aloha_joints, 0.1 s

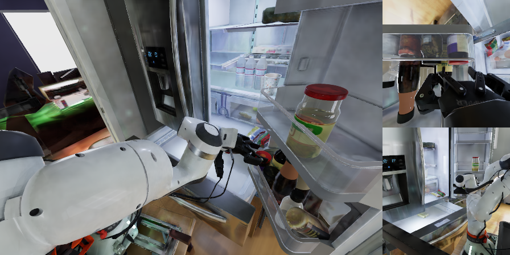R joints 32 -52 -86 -139 -134 132 100, 338 -540 412, 32 -82 -47, 93 36 -1, 73. Camera -153 -471 863, 75 34 -57, 35 -93 -9
[0.562, -0.900, -1.501, -2.426, -2.338, 2.312, 1.748, 0.82]

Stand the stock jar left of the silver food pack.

[0.627, -0.910, -1.555, -2.385, -2.369, 2.311, 1.768, 0.82]
